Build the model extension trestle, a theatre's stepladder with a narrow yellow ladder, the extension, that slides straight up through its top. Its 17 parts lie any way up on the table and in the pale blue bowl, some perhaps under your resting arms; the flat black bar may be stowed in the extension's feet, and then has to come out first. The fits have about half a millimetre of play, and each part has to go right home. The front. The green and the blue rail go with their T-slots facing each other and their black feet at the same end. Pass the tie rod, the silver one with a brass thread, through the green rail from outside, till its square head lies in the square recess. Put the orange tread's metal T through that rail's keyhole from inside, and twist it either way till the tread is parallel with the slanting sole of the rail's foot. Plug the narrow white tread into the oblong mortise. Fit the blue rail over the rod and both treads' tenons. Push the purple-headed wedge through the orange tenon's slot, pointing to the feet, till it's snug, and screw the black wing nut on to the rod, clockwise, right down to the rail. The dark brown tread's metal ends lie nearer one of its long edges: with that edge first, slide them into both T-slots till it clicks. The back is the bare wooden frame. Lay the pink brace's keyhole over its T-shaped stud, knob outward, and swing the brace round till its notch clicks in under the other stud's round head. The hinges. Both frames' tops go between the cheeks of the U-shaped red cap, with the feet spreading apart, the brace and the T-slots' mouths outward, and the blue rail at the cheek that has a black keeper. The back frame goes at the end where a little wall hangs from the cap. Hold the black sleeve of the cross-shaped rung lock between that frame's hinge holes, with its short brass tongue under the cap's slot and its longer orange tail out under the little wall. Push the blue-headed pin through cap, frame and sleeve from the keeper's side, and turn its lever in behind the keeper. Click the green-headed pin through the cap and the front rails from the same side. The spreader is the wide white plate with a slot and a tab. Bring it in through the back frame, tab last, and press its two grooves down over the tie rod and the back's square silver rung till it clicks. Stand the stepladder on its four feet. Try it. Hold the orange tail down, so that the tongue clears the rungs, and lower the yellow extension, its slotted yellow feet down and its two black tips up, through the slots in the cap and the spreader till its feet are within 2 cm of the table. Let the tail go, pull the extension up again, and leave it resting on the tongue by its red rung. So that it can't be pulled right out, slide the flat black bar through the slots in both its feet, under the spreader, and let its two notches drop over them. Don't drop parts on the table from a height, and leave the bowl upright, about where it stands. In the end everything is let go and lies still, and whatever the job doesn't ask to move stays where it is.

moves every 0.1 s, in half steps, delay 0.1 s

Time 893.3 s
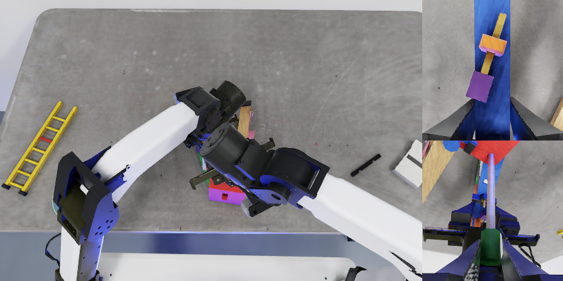C566 R502648310473583549411499454016 L492683336490595529595501530026

L506500498499508498490
L508500498500506500490
L508500498501508502490
L510500499499508502490
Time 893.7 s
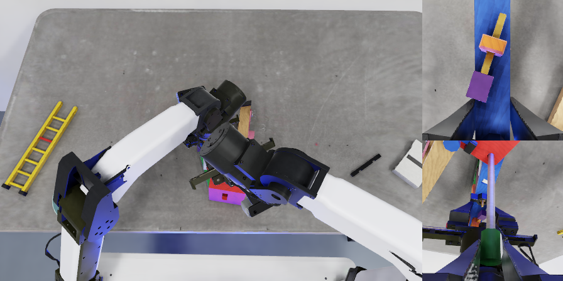C566 R502648310473583549411499454016 L493683336491595530597501526026

L510500499499508502490
L508500500498508501490
L508500498499508498490
L508500500499508498490
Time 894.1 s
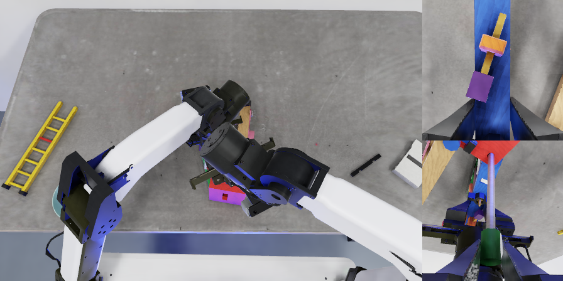C566 R502648310473583550411499454016 L495683336492595530598501522026

L510500499500508500490
L508500498
L503500497
hold
